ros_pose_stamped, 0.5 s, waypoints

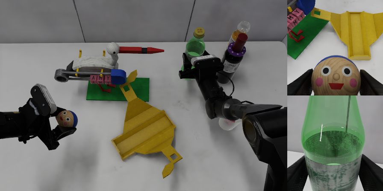R 541 -181 129, 96 22 -16, 23 -97 0, 60. L 268 192 212, 35 -57 -74, -85 -53 1, 55. Camera -1 -13 879, 46 0 -89, 0 -100 0
right_pose: {position: {x: 0.5414, y: -0.1813, z: 0.1286}, orientation: {x: -0.758, y: -0.086, z: -0.643, w: 0.076}}
right_gripper: {position: 0.0602}
left_pose: {position: {x: 0.2679, y: 0.1922, z: 0.2125}, orientation: {x: 0.817, y: -0.450, z: 0.313, w: 0.177}}
left_gripper: {position: 0.0552}

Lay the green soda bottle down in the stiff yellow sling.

right_pose: {position: {x: 0.5131, y: -0.1815, z: 0.1883}, orientation: {x: -0.788, y: -0.059, z: -0.604, w: 0.104}}
right_gripper: {position: 0.0476}
left_gripper: {position: 0.0437}
